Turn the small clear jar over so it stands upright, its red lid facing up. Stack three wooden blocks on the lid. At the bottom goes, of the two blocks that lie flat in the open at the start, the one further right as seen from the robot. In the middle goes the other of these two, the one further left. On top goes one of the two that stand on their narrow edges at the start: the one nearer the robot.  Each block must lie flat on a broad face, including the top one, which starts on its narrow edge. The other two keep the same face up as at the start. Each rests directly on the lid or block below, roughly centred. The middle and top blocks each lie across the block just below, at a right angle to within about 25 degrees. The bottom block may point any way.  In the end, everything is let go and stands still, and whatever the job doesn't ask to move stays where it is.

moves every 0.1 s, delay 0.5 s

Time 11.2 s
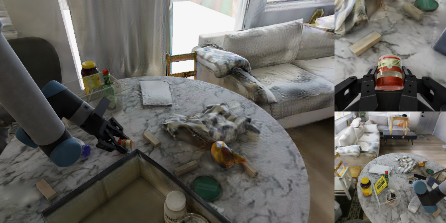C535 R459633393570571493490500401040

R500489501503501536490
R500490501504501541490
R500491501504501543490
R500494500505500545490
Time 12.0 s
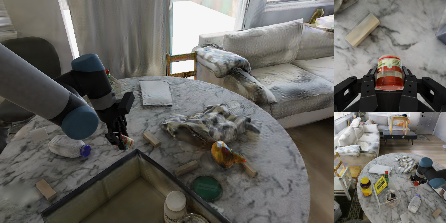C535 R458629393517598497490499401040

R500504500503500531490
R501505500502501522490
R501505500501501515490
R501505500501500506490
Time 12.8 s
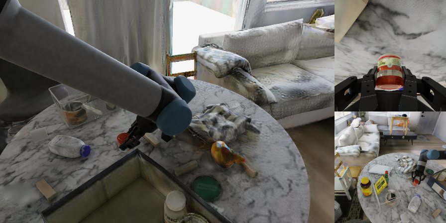C535 R457629393433574507490500401040

R500506499
R500505499
R500505499
R500505499
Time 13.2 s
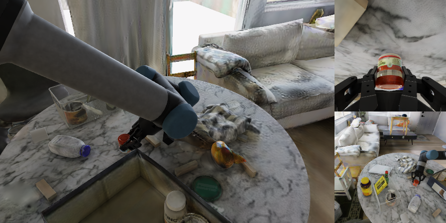C535 R458630393430571507490500400040

R500506499
R500500500
hold
hold
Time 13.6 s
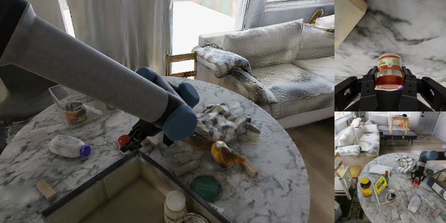C535 R458631393430571507490501400040

R500502500
R500502500
hold
hold
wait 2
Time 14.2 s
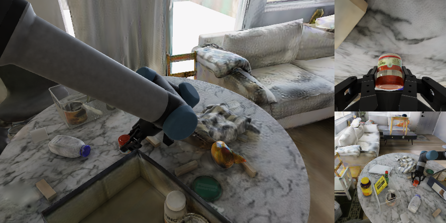C535 R458631393430571507490500400040

R500500500500500500524
R500500500499500500524
R503494499499500500524
R506489499500500500515
R513475500500501499500
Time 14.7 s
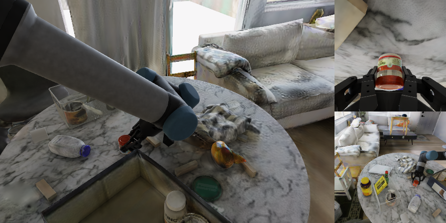C535 R458631394430571507490500400040

R519466501500502498500
R523466506499509490500
R523475510498515484500
R524486516495524476500
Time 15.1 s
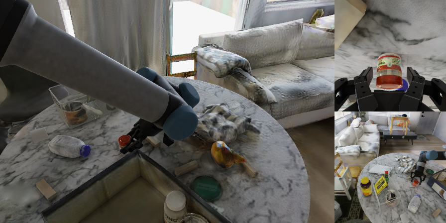C535 R458631393430571507490499400062

R526492519492529473500
R526498520488533470500
R526499521485533470500
R523501519484530474500
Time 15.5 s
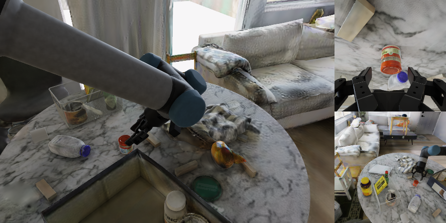C535 R464621394435575510484499401064

R521502517484527478500
R515509512487520485500
R511516509489515489500
R505518505495507495500
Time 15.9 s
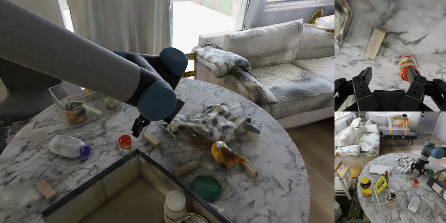C535 R473620400469594517450499414064

R503515503498503498500
R501508501
R501504500
R501499500
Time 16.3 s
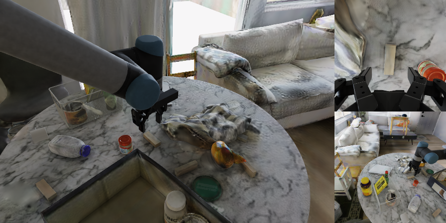C535 R480622406497600503425500434064

hold
R499502499500500500482
R498505498500501500482
R498509497500501500483
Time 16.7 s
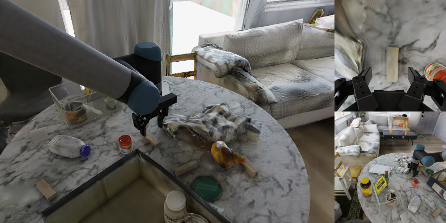C535 R481627406500600500422500437064

R498510497
R499511497
R499510498
R500510499
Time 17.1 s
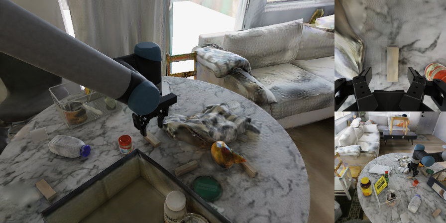C535 R481628406500600500422500437056

R500510499
R500509499
R500508499
R500505500
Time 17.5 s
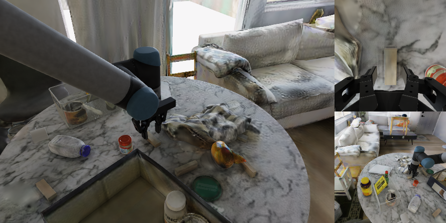C535 R481631406500600500422500438046

R500503499
R499501499
hold
hold
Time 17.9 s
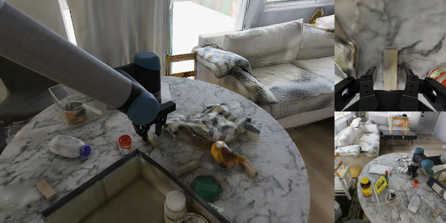C535 R481634406500600500422500438046

hold
hold
R500499500500500500466
R500499500500500500466
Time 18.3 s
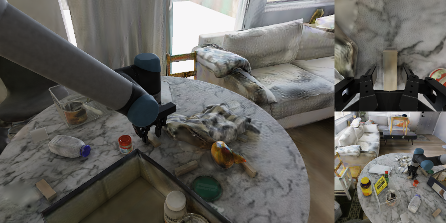C535 R480635405500600500422500438046

R500498500500500500466
R500498500500500500481
R500492500500500500489
R500486500500500500489
R499469500500499500489
R498457499500498500490
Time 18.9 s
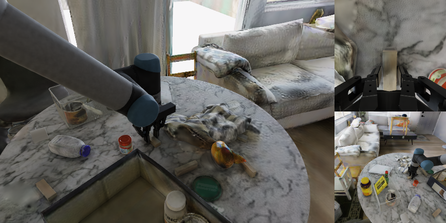C535 R480635405500600500422500438027

R486454492501489499490
R474460485501480499490
R459469477500470499490
R453473474500466500490
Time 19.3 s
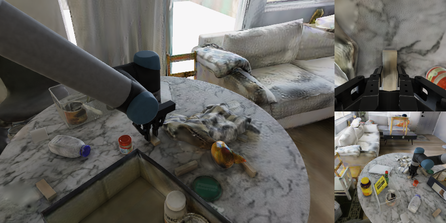C535 R480632405500600499422499438023

R458486476500470500490
R467496481500476500490
R484508491500488500490
R492513496500495500490
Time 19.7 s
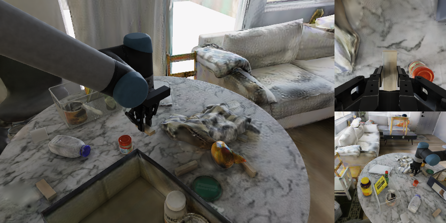C535 R474618401500600500433500426023

R500510500
R499505500
hold
hold
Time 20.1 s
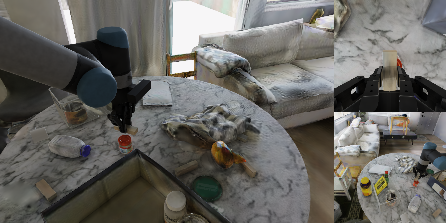C535 R460614394500600500462500408023

hold
hold
R500504500
R499508500
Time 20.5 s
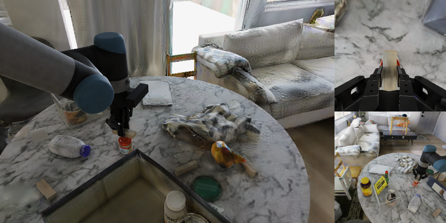C535 R459616393500600500464500407023

R499511500
R498511500
R499509500
R499508500
R499506500
R499506500
R499503500
R500502500
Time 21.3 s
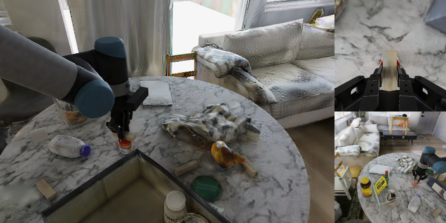C535 R459620393500600500464500407023

hold
hold
R499501500500500500523
R500500500500500500523
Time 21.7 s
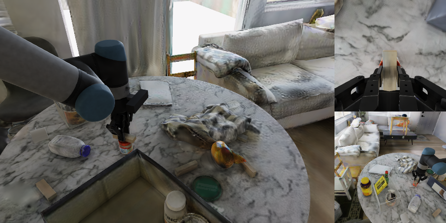C535 R458621393500600500464500407023

R500495500500500500523
R500489500500500500514
R495479497499500499500
R491473494499501497500
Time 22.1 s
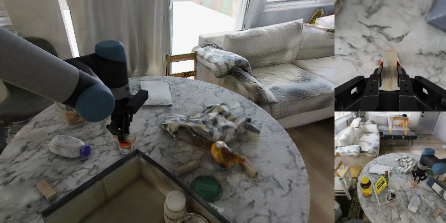C535 R458622393500600500464500407023

R475475482497505492500
R461483472496508488500
R447492462494510485500
R444496460493510484500
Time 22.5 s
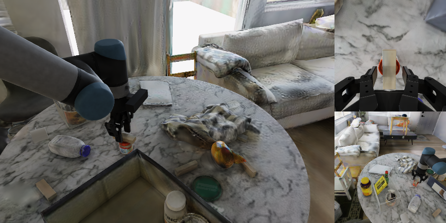C535 R458620393500600500464500407046

R442501458492510484500
R442503459492510484500
R443508459491510485500
R443510459491511485500
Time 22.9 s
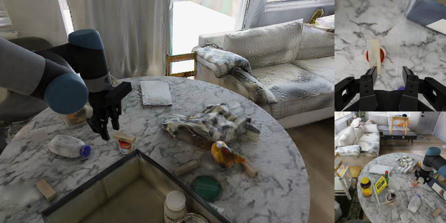C535 R448613386510599495458499409046

R447514461491510486500
R450516464492509487500
R466520473494506491500
R478522479495505494500
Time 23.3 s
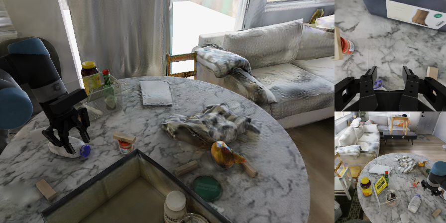C535 R427614372527595482447499415046

R493520488498502498500
R498516493
R502508498
R501503500
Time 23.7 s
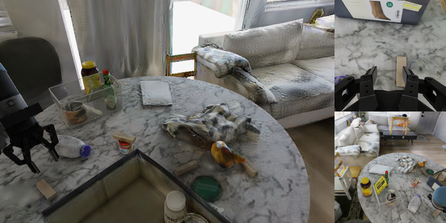C535 R408619358539586468437500422046

R500500500
hold
R501503500
R502505499
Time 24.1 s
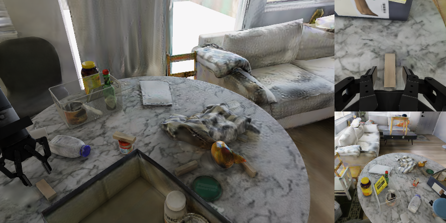C535 R404625354541584465435500424046

R502508499
R502509498500501500500
R503510498
R503510497
R503510497
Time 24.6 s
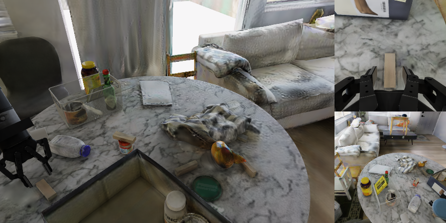C535 R404626354541584465435500424046

R502510497
R502508498
R501506498
R501503499
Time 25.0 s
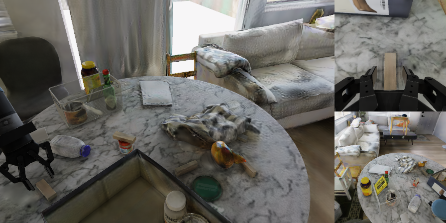C535 R405630354541584464434500425046

R501502499
hold
hold
hold
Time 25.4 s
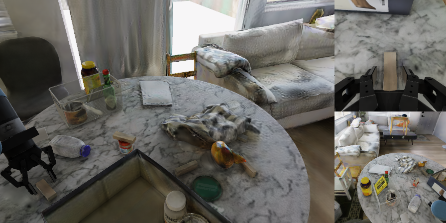C535 R406633353541584464434500425046

hold
R500499500500500500466
R500499500500500500466
R500499500500500500466
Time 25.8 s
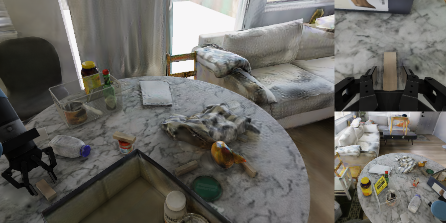C535 R406634353541584464434500425046

R500499500500500500481
R500493500500500500489
R500487500500500500489
R502472502500498500489
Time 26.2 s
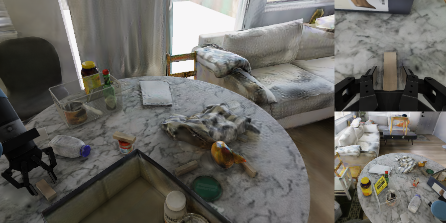C535 R406633353541584464434500425038

R504462504500496500490
R521456517500479500490
R535459528500465499490
R547468537500452500490
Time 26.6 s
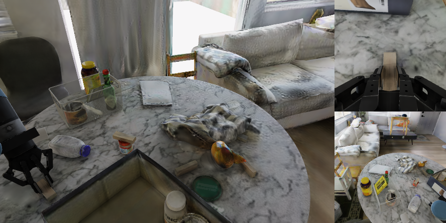C535 R406632352541584464434500425023

R533480526500466500490
R534486527500464500490
R522491518500476500490
R534489527500464500490
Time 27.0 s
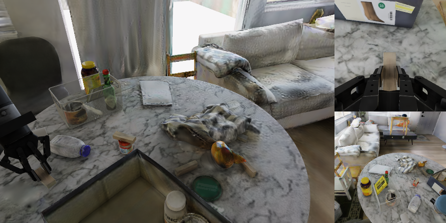C535 R410620356545584470446499416023

R521494517500477500490
R536489528500463499490
R540490533500457500490
R555487544500442500490
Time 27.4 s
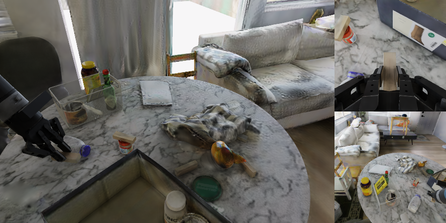C535 R423612366554584494490500401023

R552492543501444500490
R549495540501447500490
R539503531500458500490
R531507525500467500490
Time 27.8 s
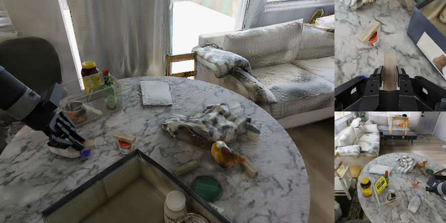C535 R434609374552584515529499404023

R516512513500483500490
R508513506500493500490
R500509500
R500504500
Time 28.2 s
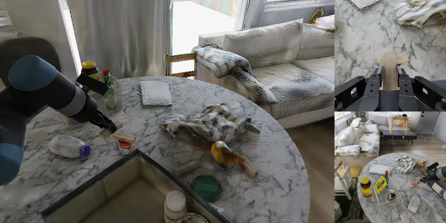C535 R452607388530584545583500445023

hold
hold
hold
R500504501
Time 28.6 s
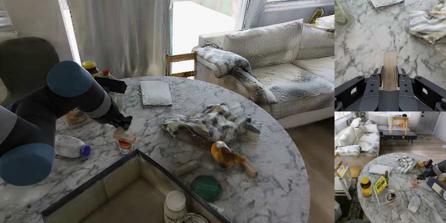C535 R458610393520584550593500464023

R500507501
R499511501
R499511501
R499509501
R499507500
R499505500
R499506500
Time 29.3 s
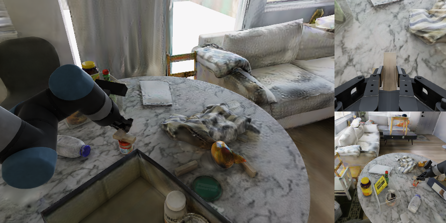C535 R459613393520584550593500464023

R499504500
R499502500
hold
hold
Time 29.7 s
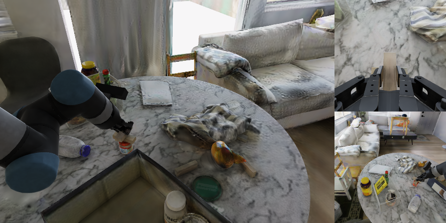C535 R458615393520584550593500464023

hold
R500500501501500500540
R500499501501500500540
R499494498501500500540
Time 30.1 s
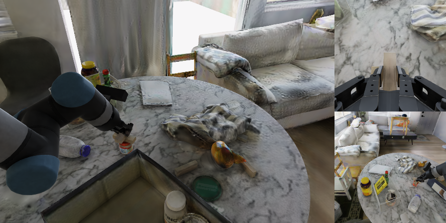C535 R458617393520584550593500464023

R498489496500500500540
R499474490500499500540
R501464487500498500528
R520463481503490499517
R538470480505482499505
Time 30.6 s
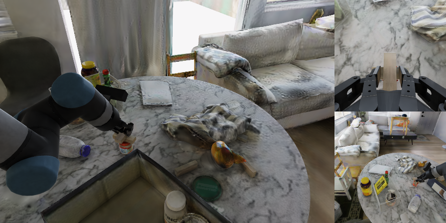C535 R458616393520584551593500464039

R560482477507474498500
R568488476507471499500
R573497475508469499500
R572500475508469500500
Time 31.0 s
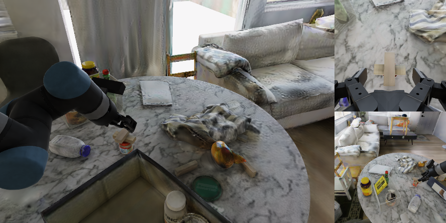C535 R458607390518584551594500466082

R570513475508470500500
R568523476507471501500
R558540480506475502500
R549549484505478502500
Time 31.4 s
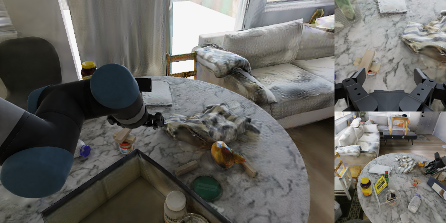C535 R477601381501579561600501497085

R528552492503487501500
R514547499502493500500
R501534503
R500524503
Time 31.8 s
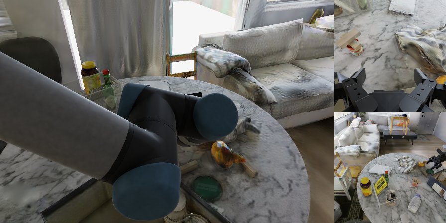C535 R502607372477573564594500534085

R500511501
R500505501
hold
hold
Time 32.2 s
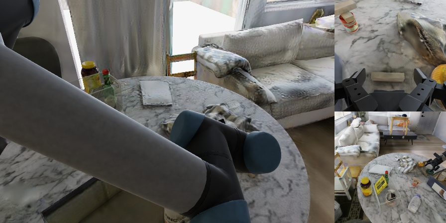C535 R511624369466571562588500548085

hold
R499502500500501500500
R497503499500502500500
R496505498
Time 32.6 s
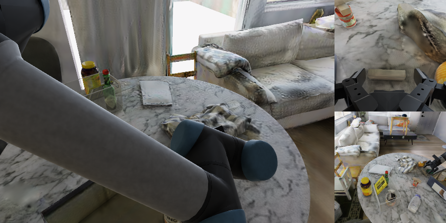C535 R511628370466571562587500549085

R496505498500503500500
R498506500
R498507501
R499508502
R498509503
R498510504
